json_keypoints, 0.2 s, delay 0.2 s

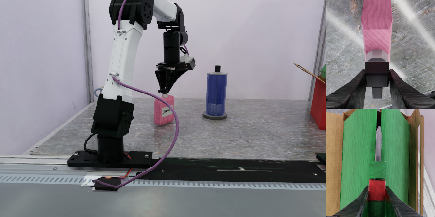R 357 -453 306, 71 -29 -64, -37 -93 1, 14. L 326 181 133, 6 -3 -100, -63 -77 -1, 22. Camera -551 157 300, 96 4 -26, 4 -100 0
{"right": {"points": [272.1, -417.6, 382.7, 363.6, -437.0, 305.7, 351.0, -468.5, 306.1]}, "left": {"points": [318.3, 184.3, 252.9, 312.4, 164.6, 132.8, 338.7, 196.8, 133.4]}}

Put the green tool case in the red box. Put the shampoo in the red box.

{"right": {"points": [272.1, -417.6, 382.8, 361.0, -443.5, 305.7, 353.6, -462.0, 306.0]}, "left": {"points": [315.1, 184.8, 248.0, 316.3, 171.4, 128.3, 329.0, 187.3, 128.4]}}
